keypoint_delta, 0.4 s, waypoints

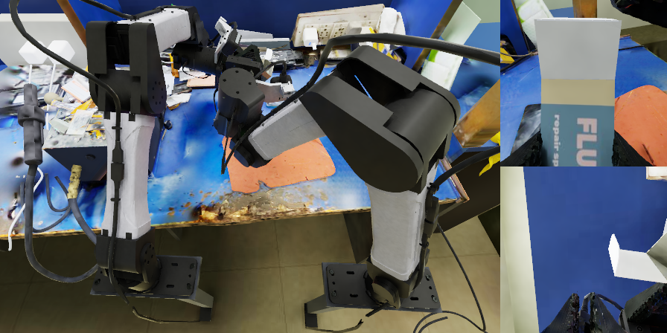R -4 329 490, 23 -14 96, -6 99 15, 10. L 2 408 518, 96 22 -18, -20 9 -98, 37. Camera 562, -2 85 53, 100 3 0

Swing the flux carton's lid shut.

R521505507492502504492511503 L500500500501499504499500496
